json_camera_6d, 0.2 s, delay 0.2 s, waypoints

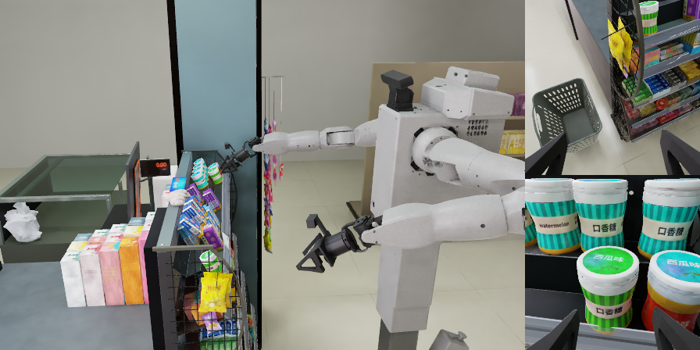R -199 -28 2329, -81 59 1, -20 -29 93, 58. L 116 238 1302, -77 44 46, 34 -32 88, 73. Base. Camera 846, 0 -94 -34
{"right": {"position": [-0.199, -0.028, 2.329], "rotation": [-0.556, -0.752, -0.355, -0.200, -0.293, 0.935], "gripper": 0.058}, "left": {"position": [0.116, 0.238, 1.302], "rotation": [-0.539, -0.837, -0.097, 0.341, -0.322, 0.883], "gripper": 0.073}, "base": [0.000, 0.000, 0.000]}

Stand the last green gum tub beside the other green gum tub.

{"right": {"position": [-0.188, -0.041, 2.326], "rotation": [-0.566, -0.741, -0.362, -0.206, -0.298, 0.932], "gripper": 0.057}, "left": {"position": [0.116, 0.238, 1.301], "rotation": [-0.537, -0.839, -0.084, 0.342, -0.308, 0.888], "gripper": 0.075}, "base": [0.000, 0.000, -0.002]}
